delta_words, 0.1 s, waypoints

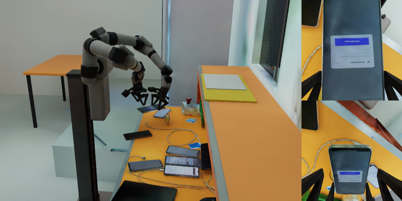R -62 661 1785, 15 98 9, -49 0 87, 76. L 34 711 1838, -44 87 -24, -48 0 88, 84. Camera 828, 0 34 94, 100 0 0

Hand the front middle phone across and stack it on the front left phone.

R right 1 tipaway 0 close 5 L left 1 ccw 1 close 41
